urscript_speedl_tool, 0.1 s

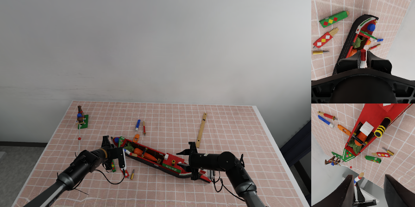R 103 675 330, -63 66 40, 2 52 -85, 35. L -201 714 398, 14 77 62, -14 -61 78, 11. Camera 890, 0 71 70, 100 0 0

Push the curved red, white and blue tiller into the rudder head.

speedl(in_tool([-0.128, -0.002, 0.075, -0.18, -0.55, 1.09]), a=5) # right
rq_move(168) # right
speedl(in_tool([-0.143, 0.063, -0.083, -0.35, -0.31, 1.04]), a=5) # left
rq_move(255) # left
